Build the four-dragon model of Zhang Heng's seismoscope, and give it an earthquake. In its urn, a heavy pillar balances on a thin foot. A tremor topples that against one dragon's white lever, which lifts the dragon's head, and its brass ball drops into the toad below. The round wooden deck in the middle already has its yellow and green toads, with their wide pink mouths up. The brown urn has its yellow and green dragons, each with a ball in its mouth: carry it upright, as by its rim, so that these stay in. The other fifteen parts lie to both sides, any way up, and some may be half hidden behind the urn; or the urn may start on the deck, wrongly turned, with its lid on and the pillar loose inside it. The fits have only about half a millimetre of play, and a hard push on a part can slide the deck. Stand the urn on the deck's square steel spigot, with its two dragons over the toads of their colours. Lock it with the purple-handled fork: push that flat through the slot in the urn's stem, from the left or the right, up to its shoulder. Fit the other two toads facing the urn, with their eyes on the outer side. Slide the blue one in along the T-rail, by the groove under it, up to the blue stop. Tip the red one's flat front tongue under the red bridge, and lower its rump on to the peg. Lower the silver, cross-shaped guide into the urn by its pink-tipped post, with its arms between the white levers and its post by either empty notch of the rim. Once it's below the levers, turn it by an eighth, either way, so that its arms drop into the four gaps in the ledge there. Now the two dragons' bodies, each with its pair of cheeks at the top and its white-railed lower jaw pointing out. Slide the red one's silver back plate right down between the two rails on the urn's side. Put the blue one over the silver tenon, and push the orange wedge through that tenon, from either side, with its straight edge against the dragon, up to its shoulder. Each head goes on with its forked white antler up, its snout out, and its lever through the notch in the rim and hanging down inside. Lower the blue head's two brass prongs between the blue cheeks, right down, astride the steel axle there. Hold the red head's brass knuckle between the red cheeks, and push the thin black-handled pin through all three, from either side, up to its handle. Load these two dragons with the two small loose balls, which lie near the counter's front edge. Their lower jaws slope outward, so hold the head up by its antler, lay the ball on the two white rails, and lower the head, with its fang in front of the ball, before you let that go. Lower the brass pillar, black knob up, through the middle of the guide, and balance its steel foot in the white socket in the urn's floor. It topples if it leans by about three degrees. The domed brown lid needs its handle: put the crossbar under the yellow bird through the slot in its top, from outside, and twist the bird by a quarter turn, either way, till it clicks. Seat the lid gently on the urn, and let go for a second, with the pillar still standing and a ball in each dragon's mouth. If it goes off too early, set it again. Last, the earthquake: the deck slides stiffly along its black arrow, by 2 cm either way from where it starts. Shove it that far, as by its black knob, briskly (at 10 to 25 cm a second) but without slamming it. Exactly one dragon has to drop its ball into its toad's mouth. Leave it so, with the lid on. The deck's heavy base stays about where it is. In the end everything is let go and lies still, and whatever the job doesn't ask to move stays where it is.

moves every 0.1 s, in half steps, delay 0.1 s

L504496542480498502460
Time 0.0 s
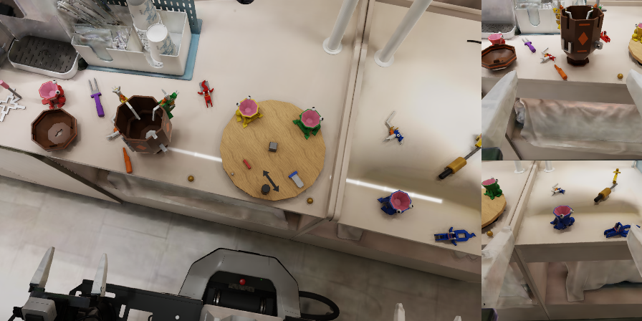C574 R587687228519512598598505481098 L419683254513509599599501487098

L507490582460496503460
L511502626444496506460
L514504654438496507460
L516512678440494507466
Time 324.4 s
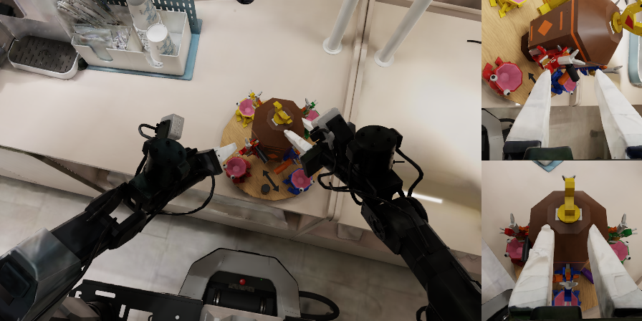C574 R529669310452551571583501555038 L492682302563554556574436479040

R629522413489544496500 L543618443543548545500
R633524406491546496500 L547616447545548545500
R631524405491546498500 L548616449545548545500
R631528403491546498500 L544606451538542540500
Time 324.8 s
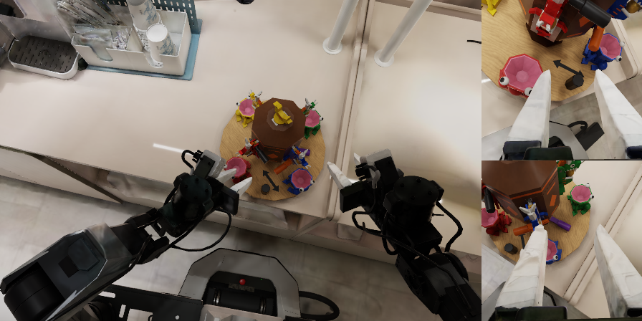C574 R553673293476557579596501528039 L501703294563556554574477437040

R629526403493546497500 L539592456533536535500
R625526404493546497500 L535564479520522521500
R623526406493546497500 L533546500508512509500
R598522425495538497500 L520522509
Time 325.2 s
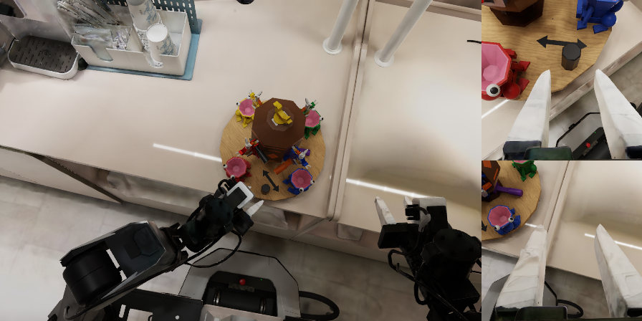C574 R576678275501561579600500499039 L507717289562559552564499423040

R575516442498530498500 L511504504
R541510470500516500500
R520504488500508500500 L502496502
R508500497 L502496502
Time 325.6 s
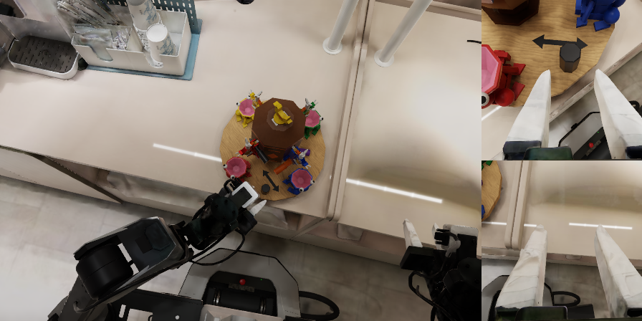C574 R585680268511562578599499487039 L508718289562559551564500423040

R506500499 L502496502
R506498501
R506498499
R506500499
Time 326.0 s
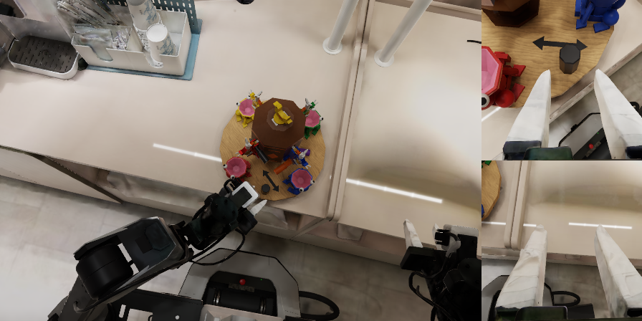C574 R585680268511562578599499486039 L508718289563559552564500423040

R504498499
hold
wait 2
L512510510
L520518519
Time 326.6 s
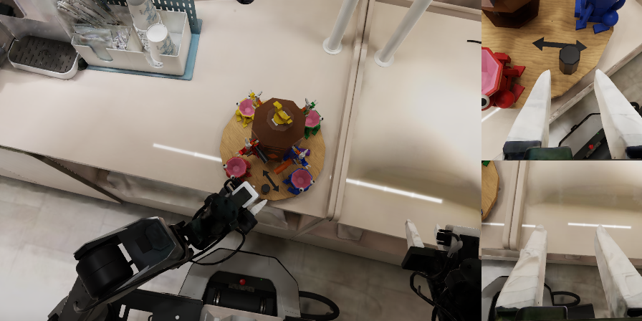C574 R586680268512562578599499486039 L509717290563558552564499423040

L519522517
L515522514
L514518512
L512516510
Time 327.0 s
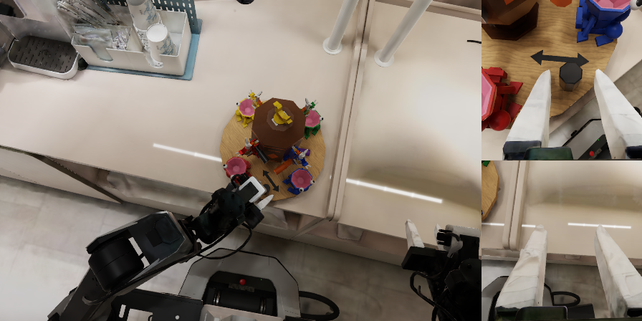C574 R586680268512562578599499486039 L513720294564557552564499423040

L505514505
L505512503
L505514505
L507516507
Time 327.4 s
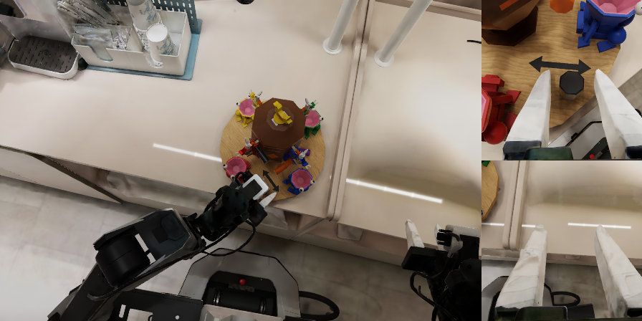C574 R586680268512562578599499486039 L515721295564557552564499423040

L507516507
L505512503
L500508500
L498508498
